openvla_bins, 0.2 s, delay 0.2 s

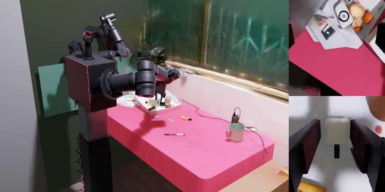R 119 28 2250, 0 59 81, 94 28 -20, 35. L -235 -280 2232, 22 83 52, 95 -7 -29, 86. Camera 861, 0 -94 -34

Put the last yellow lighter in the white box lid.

128 122 121 130 128 128 126 128 128 128 128 128 128 255
